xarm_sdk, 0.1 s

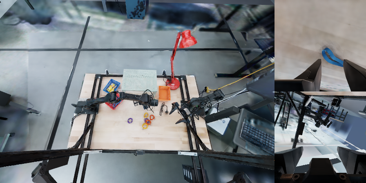R -127 -249 198, -59 81 -2, -76 -56 -32, 79. L 89 -18 40, 51 8 -86, -32 94 -10, 28. Camera -307 26 1043, 43 0 -90, 1 -100 0
right.set_servo_cartesian([-127.4, -248.8, 197.9, -92.7, 71.1, 33.5])
right.set_gripper_position(850)
left.set_servo_cartesian([88.5, -18.5, 39.8, -173.3, 30.2, -158.0])
left.set_gripper_position(300)

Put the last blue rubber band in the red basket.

right.set_servo_cartesian([-127.4, -248.8, 197.7, -93.0, 71.1, 33.3])
left.set_servo_cartesian([100.0, -20.1, 23.8, -173.2, 30.2, -158.3])
left.set_gripper_position(299)
